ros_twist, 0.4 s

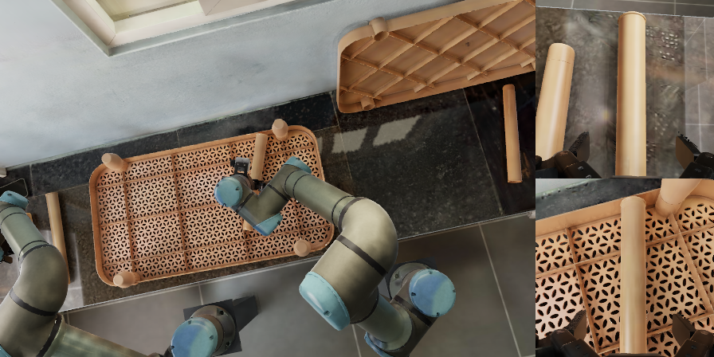R 439 111 120, 26 -9 -96, -34 -94 0, 87. L 365 956 68, -29 -2 -96, -7 100 0, 87. Camera 140 -49 1546, 20 7 -98, -21 -97 -11

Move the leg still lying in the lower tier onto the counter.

right_twist: {linear: {x: 0.008, y: -0.016, z: -0.040}, angular: {x: 0.00, y: 0.00, z: 0.00}}
right_gripper: {position: 0.070}
left_twist: {linear: {x: 0.000, y: 0.000, z: 0.000}, angular: {x: 0.00, y: 0.00, z: 0.00}}
left_gripper: {position: 0.087}
